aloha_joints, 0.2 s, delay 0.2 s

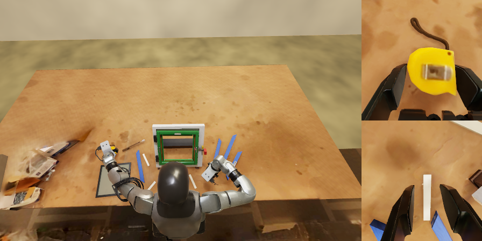R joints -31 -76 28 -17 -4 -17 82, 177 -187 34, -17 20 -96, 73 68 1, 33. L joints -58 62 -14 68 -48 39 -12, 337 448 16, 59 29 -76, 45 -89 1, 61. Camera -81 -14 1034, 55 0 -84, 0 -100 0
[-1.004, 1.078, -0.245, 1.184, -0.842, 0.687, -0.215, 0.74, -0.534, -1.322, 0.494, -0.297, -0.073, -0.289, 1.430, 0.41]

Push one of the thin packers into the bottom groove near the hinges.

[-0.961, 1.167, -0.191, 0.975, -0.919, 0.871, -0.118, 1.00, -0.583, -1.277, 0.626, -0.217, -0.147, -0.311, 1.338, 0.39]
